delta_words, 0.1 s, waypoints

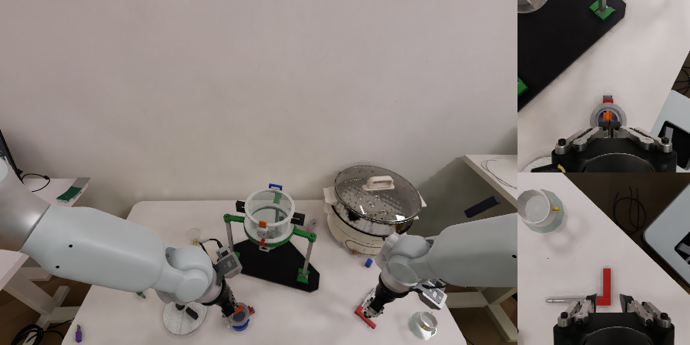R 317 777 282, -4 100 1, -74 -3 -67, 34. L -70 728 279, 24 96 14, 50 1 -87, 3. Camera 833, -1 65 76, 100 1 0

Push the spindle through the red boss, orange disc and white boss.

R down 1 away 1 cw 1 open 1 L right 1 up 1 tipright 1 close 3
